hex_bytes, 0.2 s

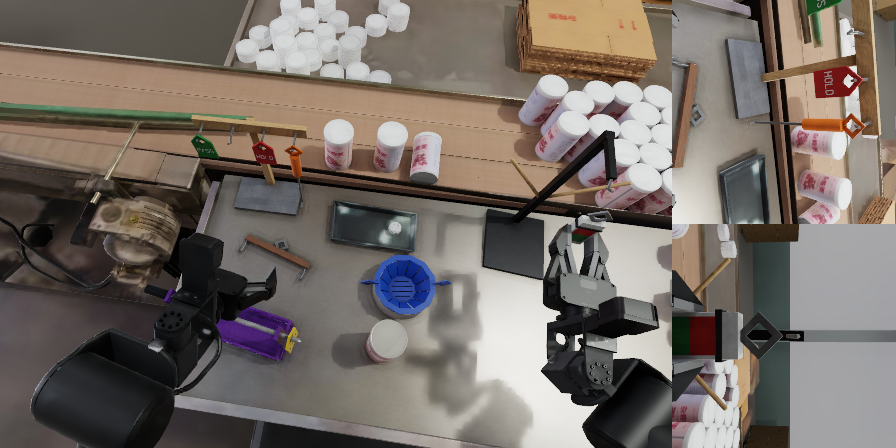R 392 551 238, 24 -5 97, 97 -1 -24, 34. L -158 613 224, 23 58 78, 95 2 -30, 107. Camera 785, 0 90 43, 100 0 0

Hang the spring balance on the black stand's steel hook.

8187FA8088077FE7F2FFF800800800800800800000
